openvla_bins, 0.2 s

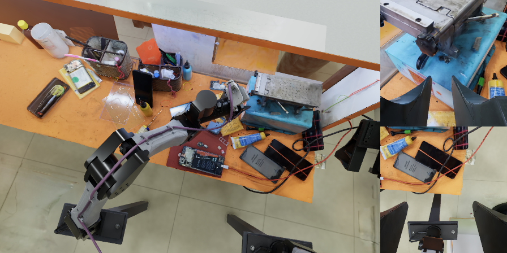R 372 63 447, 8 -24 97, 99 15 -4, 87. L 192 -80 707, 93 -30 19, 35 90 -26, 26. Camera 774, 0 -29 -96

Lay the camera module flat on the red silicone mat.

128 128 128 128 128 128 255 131 128 132 128 128 128 77
